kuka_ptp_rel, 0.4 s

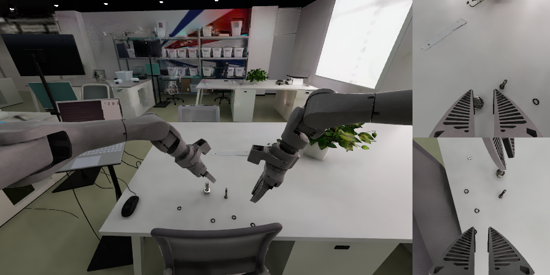R joints 58 -57 -115 -111 62 -55 34, 514 -158 137, 11 27 -96, 94 -34 2, 28. L joints -33 39 92 -87 -80 48 -5, 652 12 107, 36 -44 -82, -78 -62 -1, 42. Base. Camera 43 25 630, 89 0 -45, 0 -100 0

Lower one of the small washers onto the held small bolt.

R: PTP_REL {A1 -6.39, A2 -0.03, A3 -5.18, A4 2.30, A5 -14.55, A6 14.82, A7 6.60}
R: GRIP(21.7)
L: PTP_REL {A1 12.30, A2 11.61, A3 -1.74, A4 -11.46, A5 12.06, A6 -21.67, A7 -4.54}
L: GRIP(43.5)
